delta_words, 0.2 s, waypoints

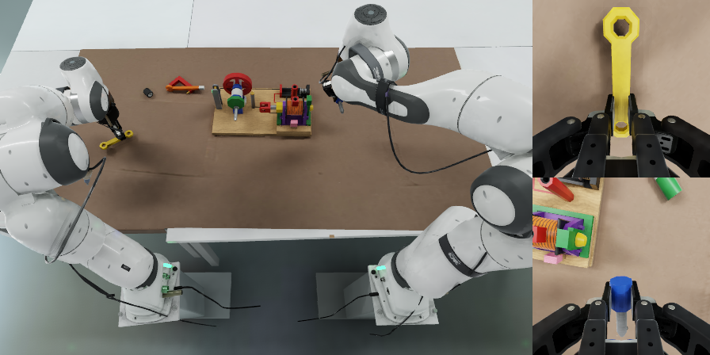R 213 846 671, -2 99 14, 99 0 15, 22. L -549 1013 641, -3 100 -4, -56 2 83, 16. Camera 1049, -2 91 42, 100 2 0

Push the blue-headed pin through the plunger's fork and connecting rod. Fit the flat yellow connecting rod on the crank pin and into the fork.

R left 47 up 8 away 28 tipnear 3 cw 1 close 22 L right 16 up 16 near 12 tipnear 2 cw 5 tipleft 3 close 15
